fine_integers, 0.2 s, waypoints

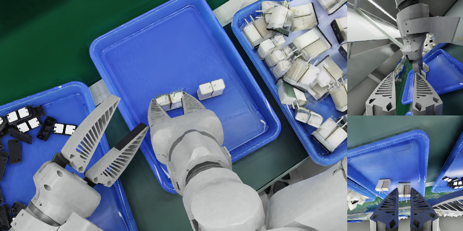R 557 -20 71, 61 -16 -78, 29 96 4, 43. L 557 59 150, 37 -93 -6, -60 -19 -77, 67. Camera 416 63 767, 17 -11 -98, -54 -84 0
55698,-2025,7059,3820,24330,-859,4298,55714,5947,15042,10947,-18491,20020,6675

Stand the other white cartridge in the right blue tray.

55733,-1933,7248,3852,24285,-794,0,55631,5995,14914,10974,-18568,19939,6598
